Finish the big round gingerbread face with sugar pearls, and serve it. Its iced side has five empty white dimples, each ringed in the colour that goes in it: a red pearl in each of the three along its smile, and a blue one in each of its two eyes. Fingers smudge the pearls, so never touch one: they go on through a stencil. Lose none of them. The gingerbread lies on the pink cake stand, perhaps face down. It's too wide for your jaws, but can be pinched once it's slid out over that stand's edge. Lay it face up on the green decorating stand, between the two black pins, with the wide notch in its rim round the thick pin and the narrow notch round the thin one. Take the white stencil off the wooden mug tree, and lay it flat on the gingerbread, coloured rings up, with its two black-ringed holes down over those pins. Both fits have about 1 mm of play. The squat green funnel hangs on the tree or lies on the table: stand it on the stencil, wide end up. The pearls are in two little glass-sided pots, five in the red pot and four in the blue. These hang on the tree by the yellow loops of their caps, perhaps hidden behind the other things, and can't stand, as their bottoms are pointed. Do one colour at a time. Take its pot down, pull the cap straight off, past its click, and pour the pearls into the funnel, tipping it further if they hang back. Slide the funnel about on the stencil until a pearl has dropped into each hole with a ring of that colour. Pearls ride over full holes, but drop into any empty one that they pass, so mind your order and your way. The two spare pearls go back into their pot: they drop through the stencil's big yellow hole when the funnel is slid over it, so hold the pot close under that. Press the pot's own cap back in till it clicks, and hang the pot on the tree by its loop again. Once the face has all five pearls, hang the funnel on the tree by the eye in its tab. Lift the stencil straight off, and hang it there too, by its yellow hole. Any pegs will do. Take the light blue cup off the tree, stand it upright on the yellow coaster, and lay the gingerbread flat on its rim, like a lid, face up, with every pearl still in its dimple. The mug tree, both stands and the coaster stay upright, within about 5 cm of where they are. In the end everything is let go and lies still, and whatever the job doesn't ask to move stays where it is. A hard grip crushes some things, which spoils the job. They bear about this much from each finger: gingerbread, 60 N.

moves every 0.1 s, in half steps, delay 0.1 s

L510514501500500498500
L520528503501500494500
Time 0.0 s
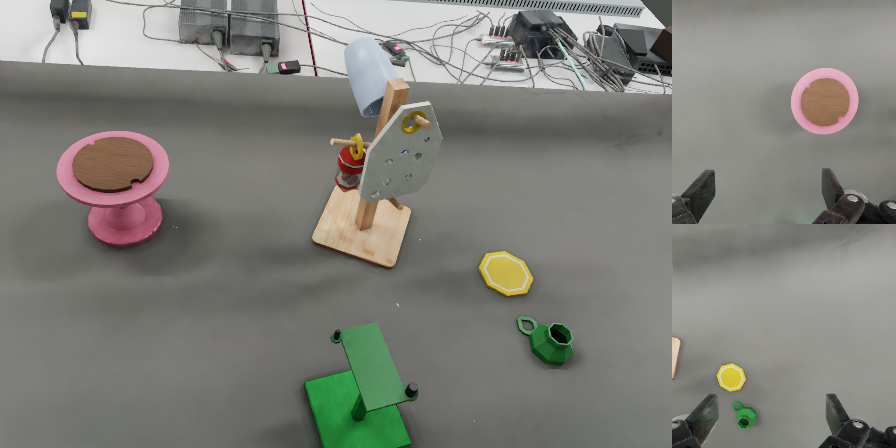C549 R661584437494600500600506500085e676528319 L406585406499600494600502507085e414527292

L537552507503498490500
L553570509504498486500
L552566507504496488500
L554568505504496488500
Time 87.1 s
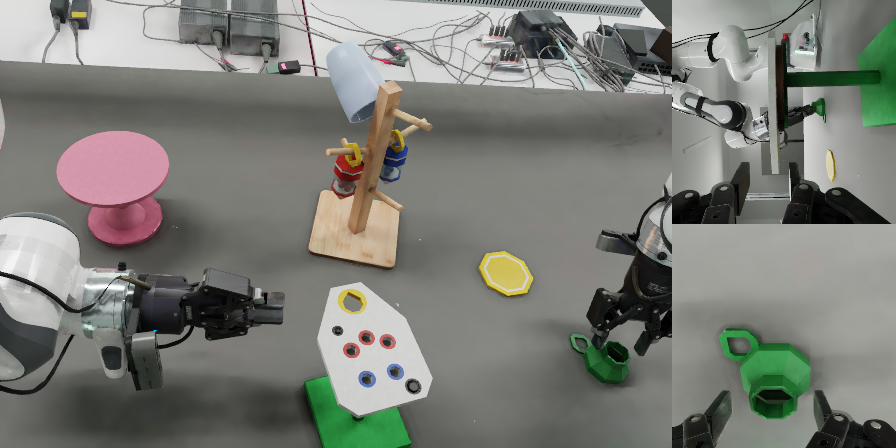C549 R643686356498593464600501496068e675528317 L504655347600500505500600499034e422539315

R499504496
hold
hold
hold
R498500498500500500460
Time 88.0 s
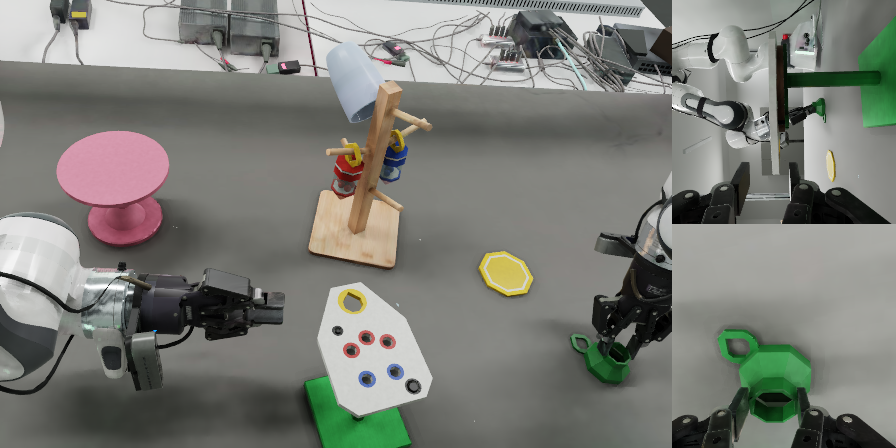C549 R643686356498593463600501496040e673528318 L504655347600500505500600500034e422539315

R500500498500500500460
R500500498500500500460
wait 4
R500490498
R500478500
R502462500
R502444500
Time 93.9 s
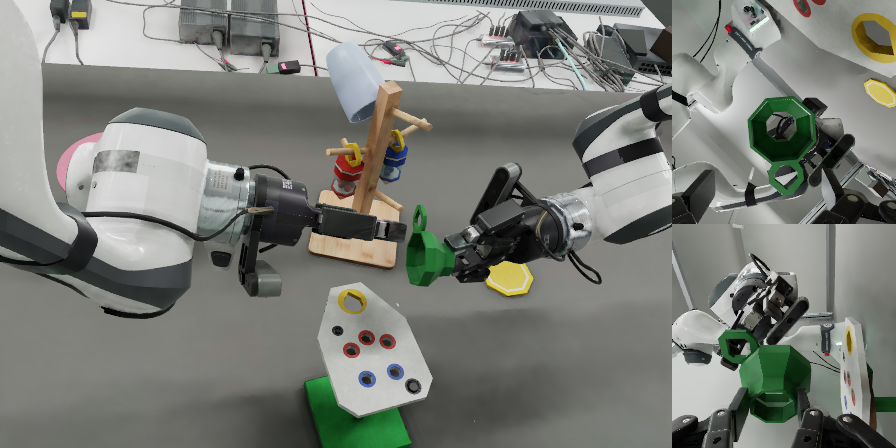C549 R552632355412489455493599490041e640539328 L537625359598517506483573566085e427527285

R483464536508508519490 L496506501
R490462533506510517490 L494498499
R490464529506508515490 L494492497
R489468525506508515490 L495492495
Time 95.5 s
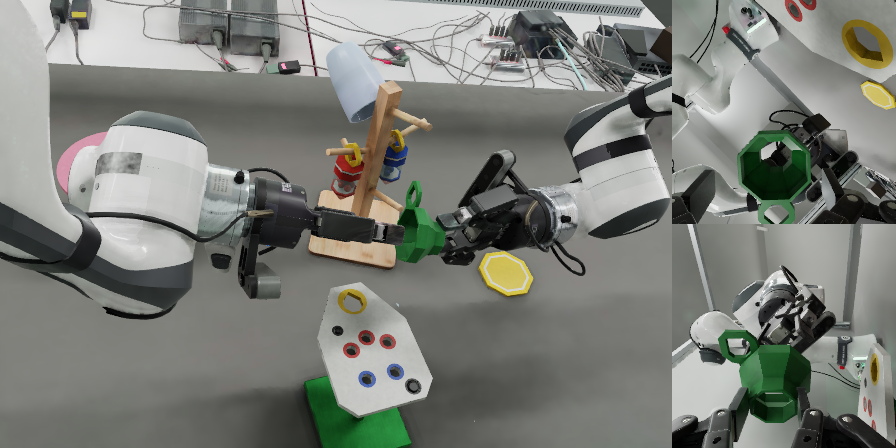C549 R549628359412482457483598494041e637541330 L537626359598518507482573566085e428527286

hold
hold
L506502503
L509504505
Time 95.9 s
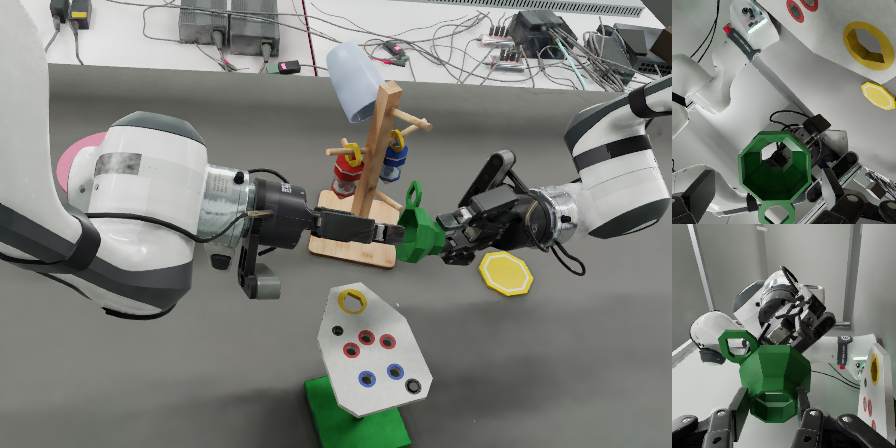C549 R549628359412482457483598494041e637541330 L537626359598518507482573566085e428527286

L513506508
L517508508
L521508509
L523508509
L523508511
L523510511
L521510513
L521512513
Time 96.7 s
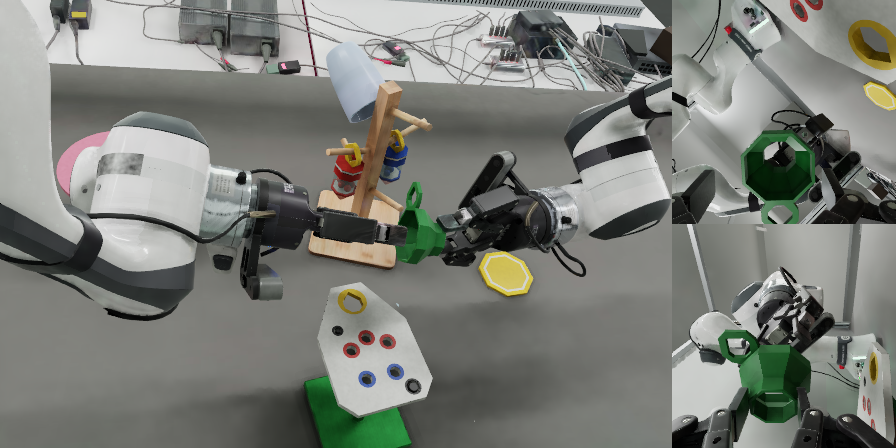C549 R549628359411482457483598493041e637541330 L538626358598517506483573566085e428527286

L521512513
L523514513
L521516513
L519518511
L515518508
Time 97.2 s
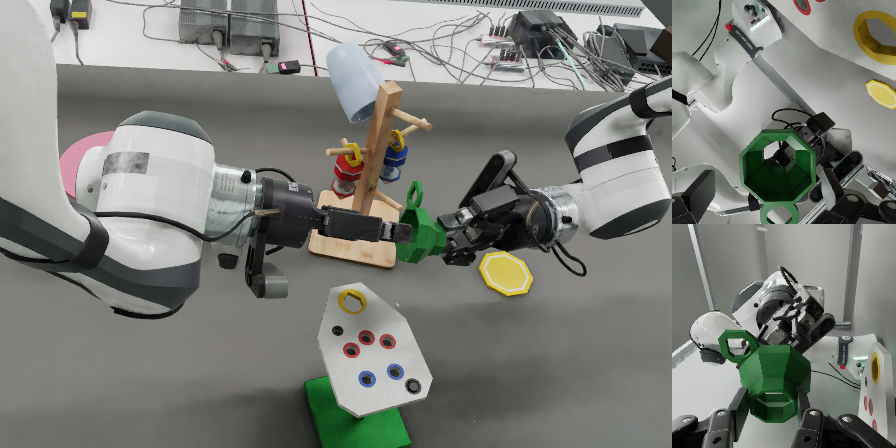C549 R549627359412482457483598493041e637541330 L539625359598517506483574565085e428527287

L513516508
L513514506
L513514506
L513512506
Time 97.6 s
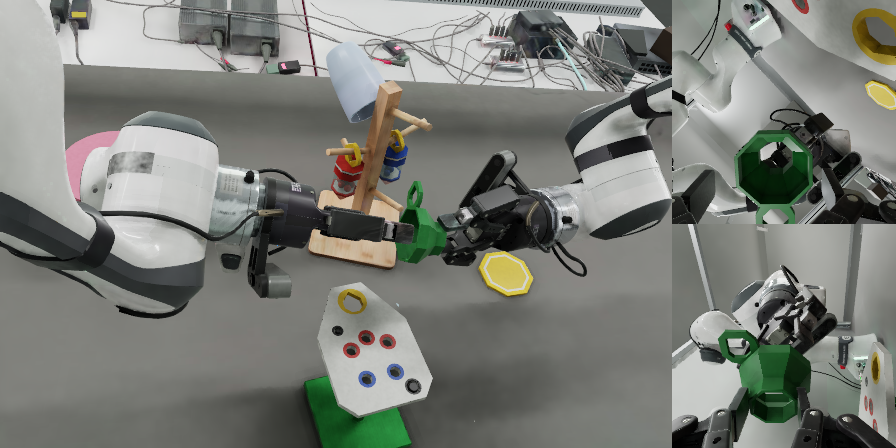C549 R549627359411482457483598493041e637541330 L540626359598517506483574565085e429528288

L512510504
L508508503
L506506503
L506506503
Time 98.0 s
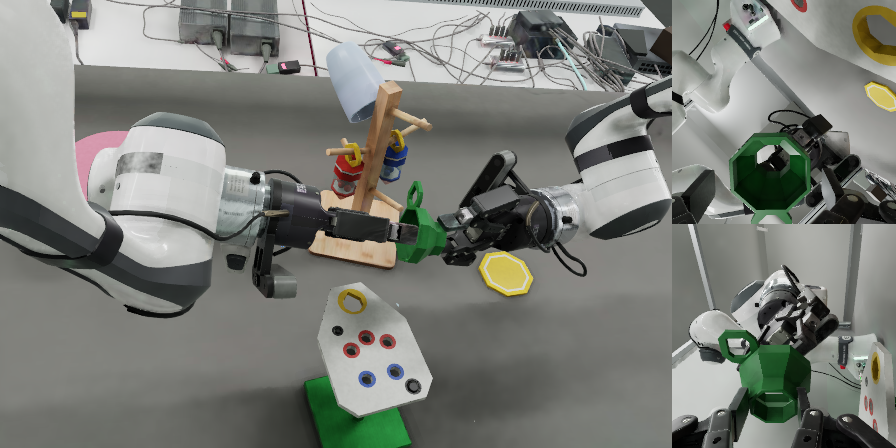C549 R549627359411482457483598493041e637541330 L541627360598517506483574564085e429528289

L506506501
L506506501
L506504501
L504504501
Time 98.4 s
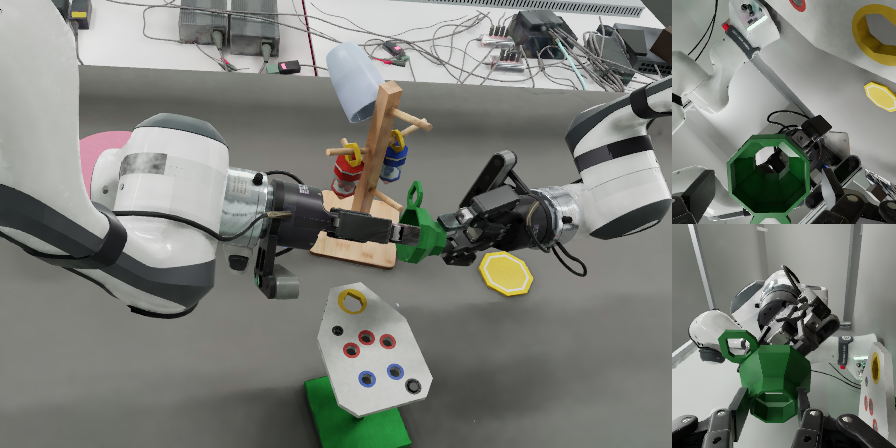C549 R549627359411482457483598493041e637541330 L542627360598518506482574565085e429528290

L504502503
L504502501
L504502501
L504502501
L504504501
L504502501
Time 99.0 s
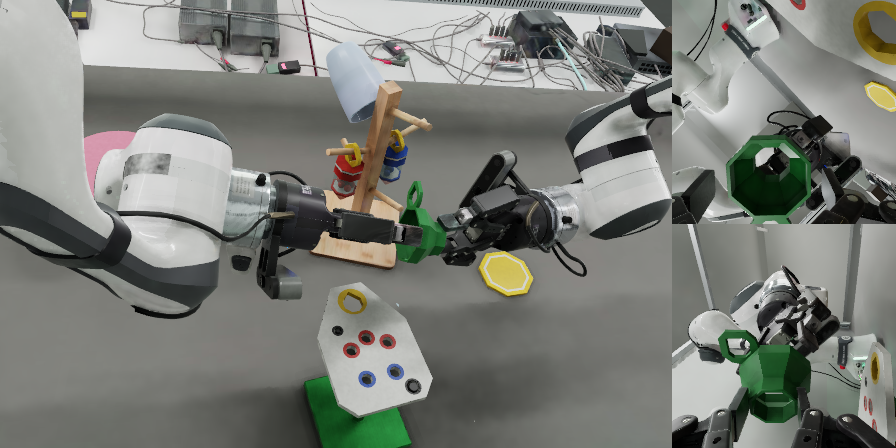C549 R549628359411482457483598493041e637541330 L543627360598518506482574565085e430528290

L504502501
hold
L502502500
L502502502
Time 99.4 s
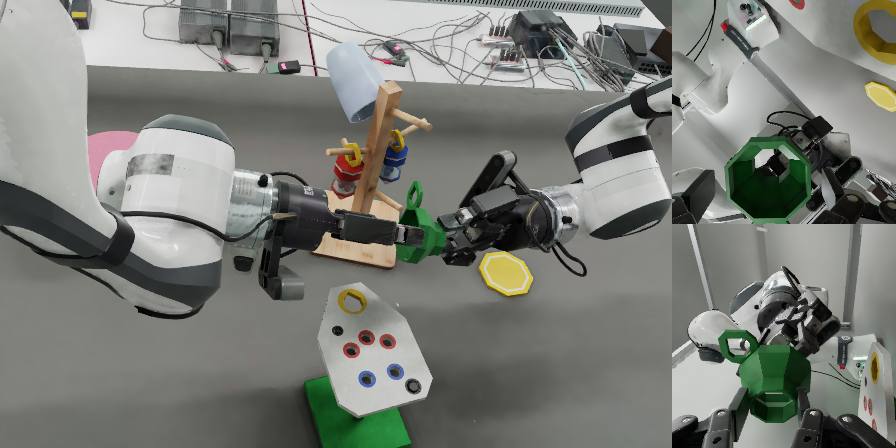C549 R549628359411482457483598493041e637541330 L543628360598518506482574565085e430529290

L504502503
hold
L504500501
L502500500500500498460
L502500500500500498460
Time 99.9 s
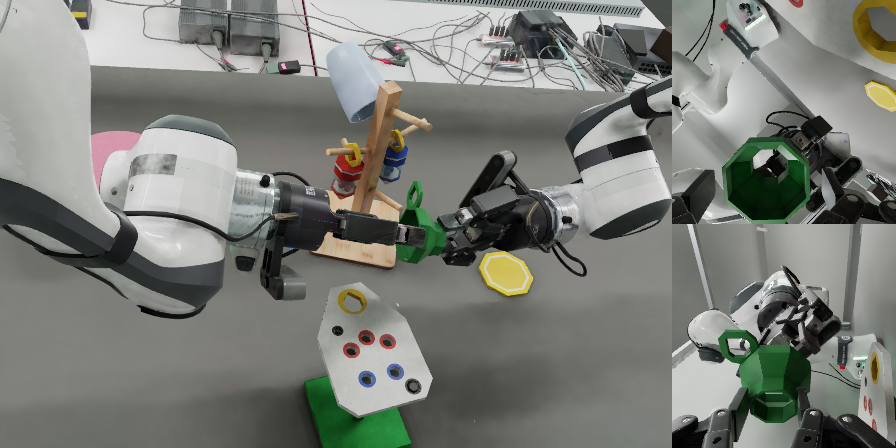C549 R549628359411482457483598493041e637541330 L544628360598518507482574565085e430529291

L500500498500500498460
L500500500500500500460
R498496498 L500500500500500500460
R498496498 L500500500500500500460
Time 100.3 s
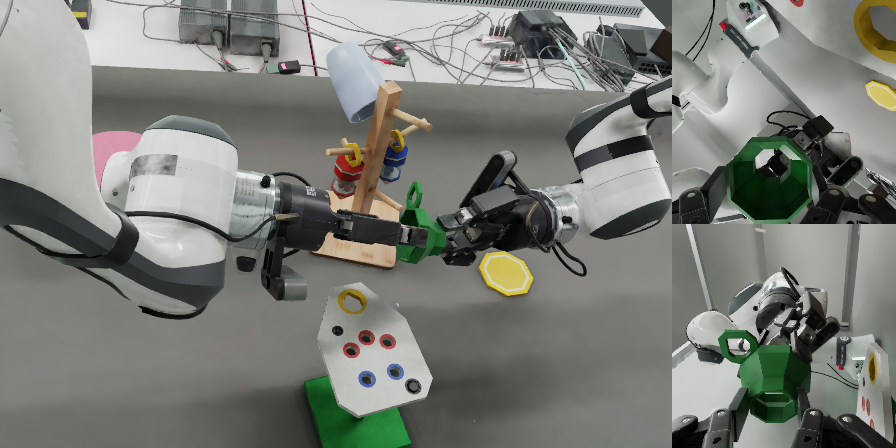C549 R549628359411483457484598494041e637541330 L544628360598517507483574565068e430529291

R498496498
R498496498
R498496498
R498496498
R498496498
R498496498
R498496498
R498496498
R498496498
R498496498
R498496498
R498496498
R498496498500500502527
R498496498500500502527
R498496498500500502527
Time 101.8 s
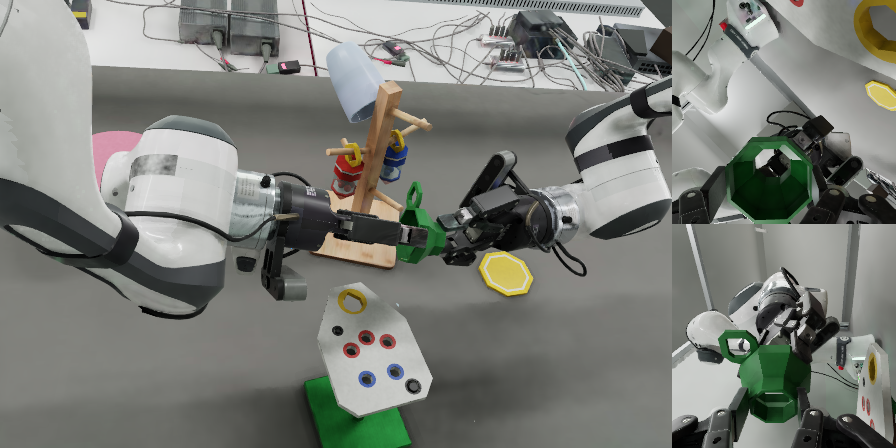C549 R549628359411482457484598493043e638541330 L544628360598517507483574565068e430529291

R498500500502500500523
R499510506502502498510
R501514506
R501516506
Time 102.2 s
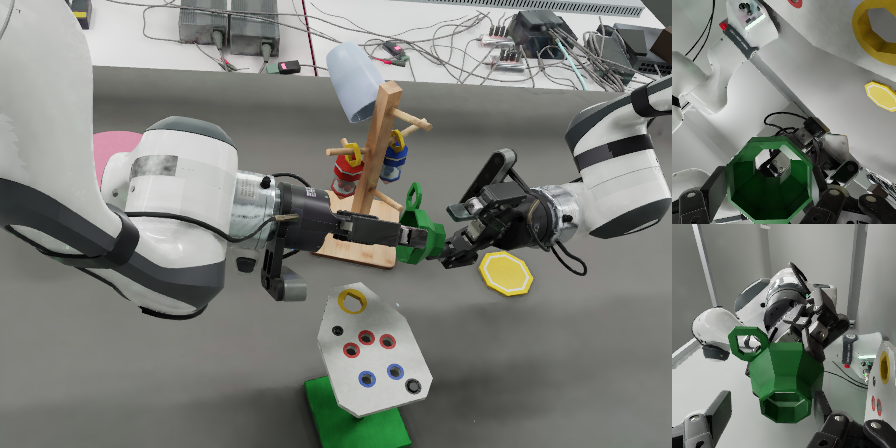C549 R549626358412480457482598493068e638541330 L544628360598517507483574565068e430529291

R501516506
R501514506
R501512504
R501508504
R502506502
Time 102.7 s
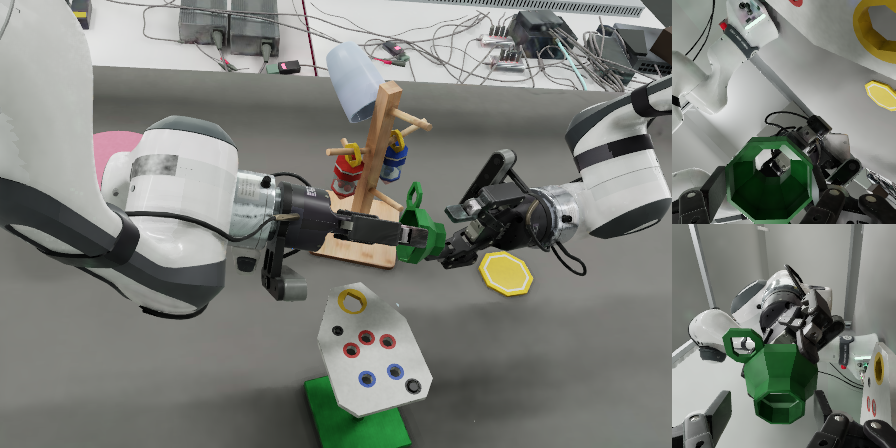C549 R549627359412482457483598493068e638541330 L544628360598517507483574565068e430529291

R502506502
R502506502
R502504502
hold
R513502508
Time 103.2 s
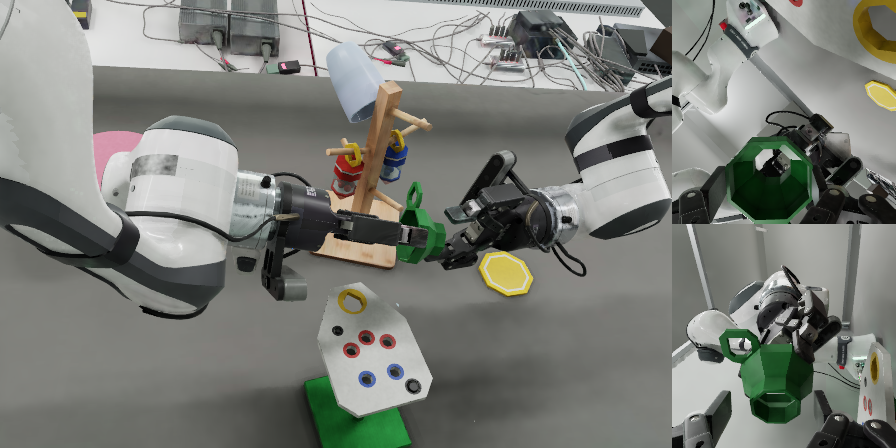C549 R549628359411482457484598493068e638541330 L544628360598517507483574565068e430529291

R525502511
R538504517
R550506519
R564508522
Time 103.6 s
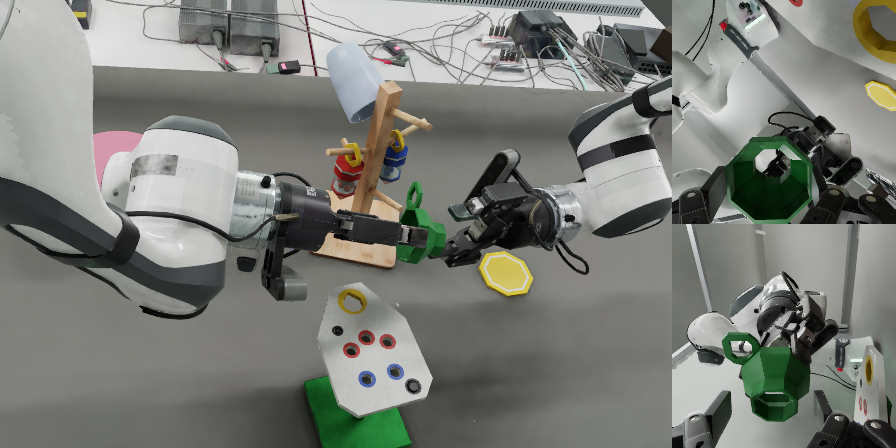C549 R551629362411483458484599494068e638541331 L544628360598517507483574565068e430529291

R571510525
R568508521
R560506518
R539504507 L497500494503506506490
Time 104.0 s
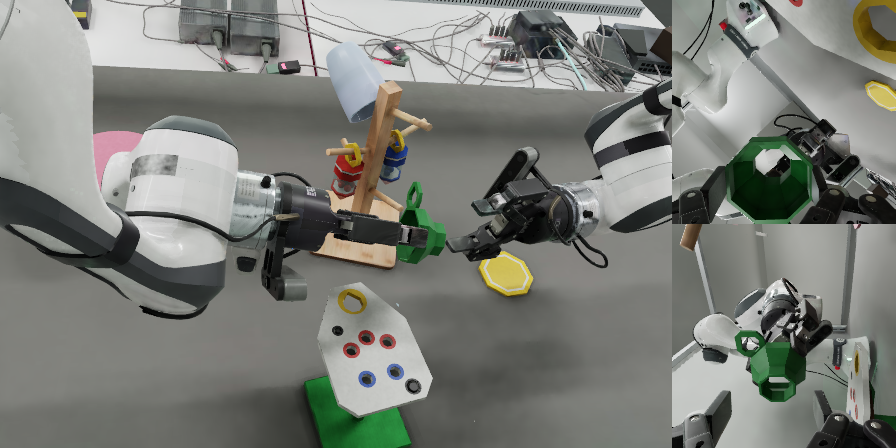C549 R561630367411483459484598494068e638543335 L544628360598517507483574565068e430529291

R523500497 L494504487508510513490
R509498489 L487508476514520528490
R506496487502494502500 L480508465521528539490
R506496489502494502500 L475504460524534549490
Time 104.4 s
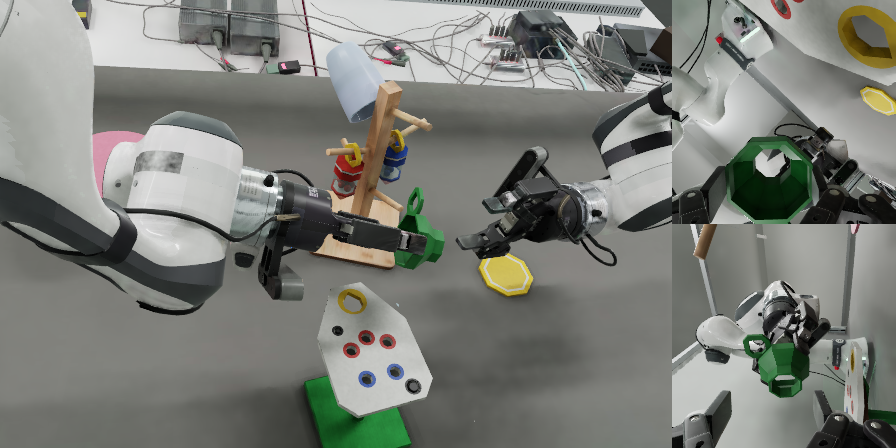C549 R564631368410482459484598494068e639543336 L544630359598522504482571568068e430529291

R506496489502494502500 L471498456525536554490
R503496492 L470496454527536556490
R503498496 L468498453529536556490
L466504455529536556490
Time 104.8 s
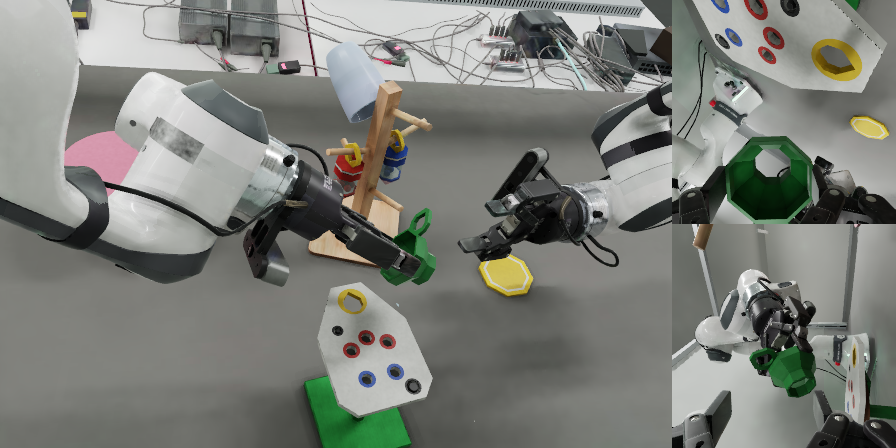C549 R564631367411482457483598494068e639543336 L541632353586550489480553582068e429527285

L463506457529534554490
L463508459529534554490
L463510459529534556490
L463510461529534556490
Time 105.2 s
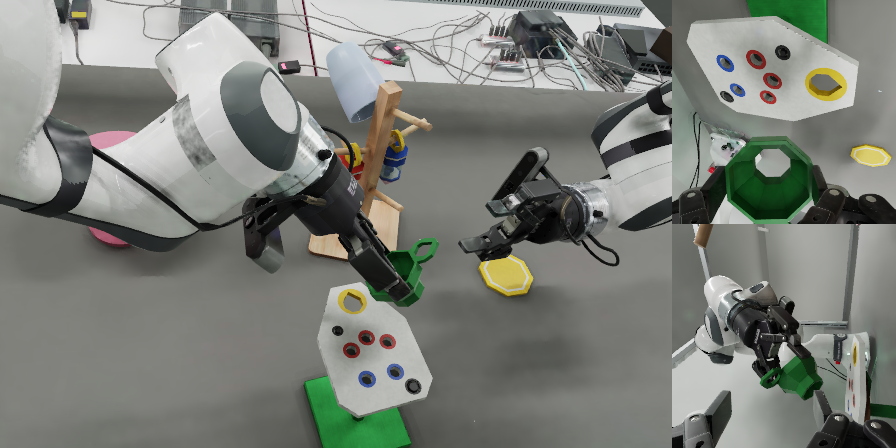C549 R565630367412482457483598494068e639543336 L537634346565574482486534593068e429526278

L464508463529534554490
L462508465529534554490
L461508463529534556490
L456508464529534556490
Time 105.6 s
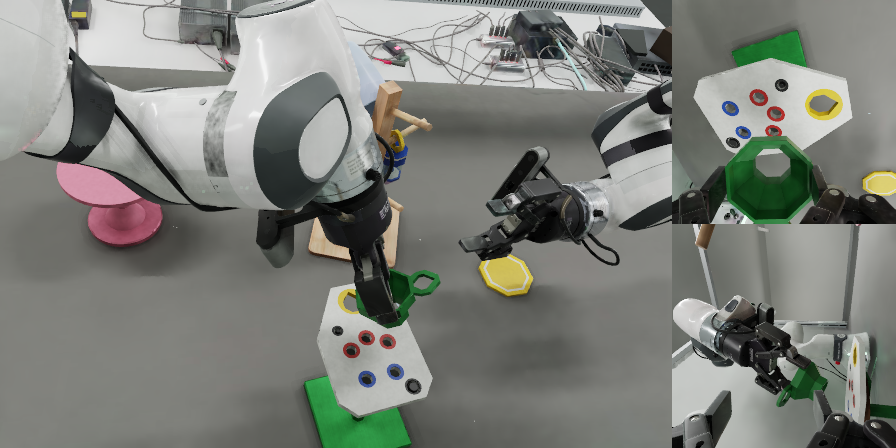C549 R565630367412482457483598494068e639543336 L534636340539591486499516599068e429526275

L456506466529532556490
L457508472526528552490
L462510479522524545490
L469522490516516532490
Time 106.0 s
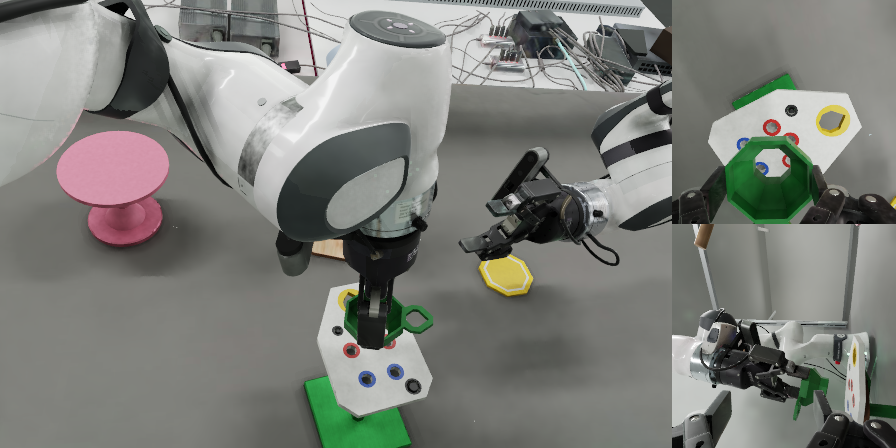C549 R565631367412482457483598494068e639543337 L531637334514599494513504599068e430526274

L476536501509508523490
L481548510504504515490
L482556512500500512490
L484546512501498508490
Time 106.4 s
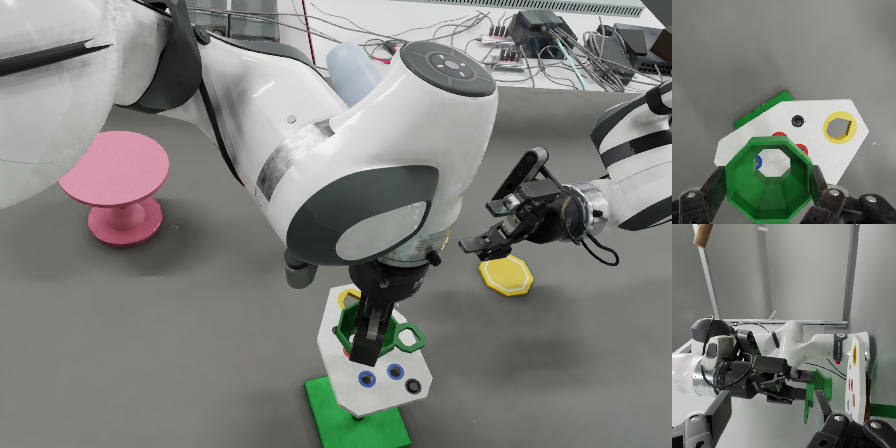C549 R565631367412482457483598494068e639543337 L529640331503600500521500598068e431526274

L488534513501498506490
L488522513503498506490
L486514514505498507490
L486510514505496505490
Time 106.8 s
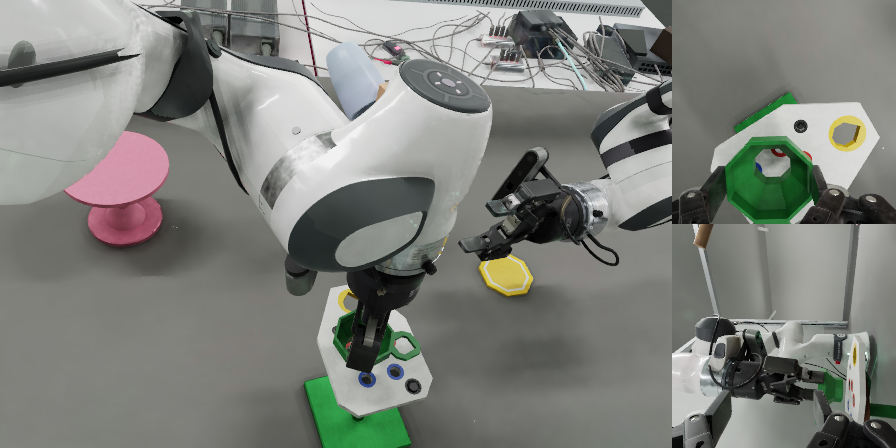C549 R565631367412482457483598494068e639543337 L529644331501600498521502598068e433527277

L488510513505496505490
L489510511503498504490
L491508507
L495506505
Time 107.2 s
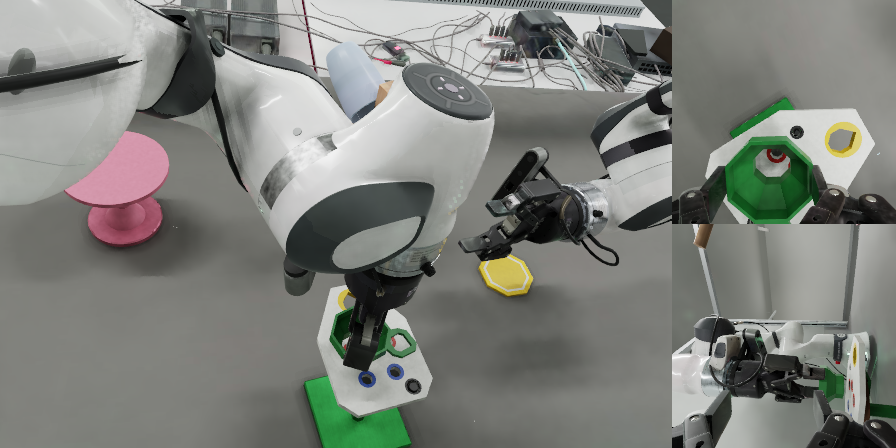C549 R565631367412482457483598494068e639543337 L527644332500600500520500598068e433527278

L497504504
L497502504
hold
hold
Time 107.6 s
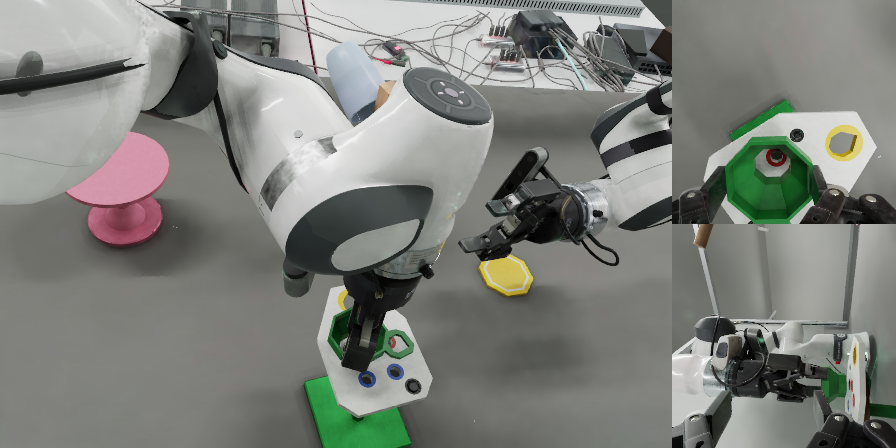C549 R565631367412482457483598494068e639543337 L527645332499600500520500598068e433527278

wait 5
L500500500
hold
L500502500
L500504498
L500504498
L500506498
L500506498
L500506498
L500506498
L500506498
L500506498
